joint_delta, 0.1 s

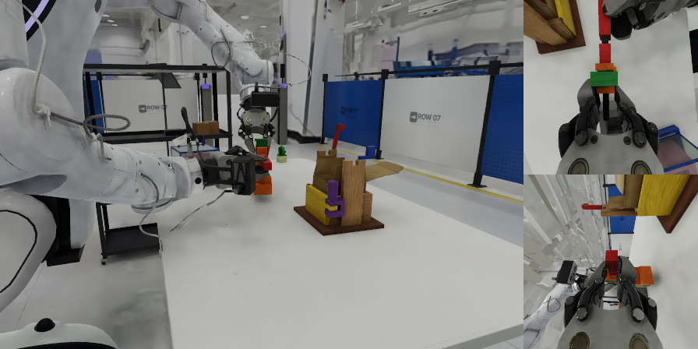R joints -76 -65 23 -88 15 -26 -54, 414 -57 109, 99 16 5, 4 5 -100, 18. L joints -15 -75 56 -68 27 -43 18, 449 51 114, -18 -57 -80, -97 24 4, 23. Camera 161 -746 267, 33 91 -24, 94 -34 0

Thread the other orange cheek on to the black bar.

R500500500500500500500482 L500500500500500500500517
